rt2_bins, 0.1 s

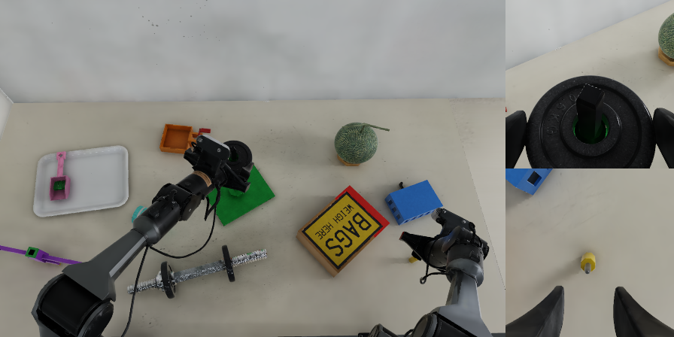R 204 -433 102, 14 -9 -99, -53 -85 0, 36. L 422 33 218, 70 -45 -55, -54 -84 0, 94. Camera -2 -7 1046, 43 -1 -90, -2 -100 0

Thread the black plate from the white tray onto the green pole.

0 128 128 128 128 128 128 167 128 128 122 128 128 128 126
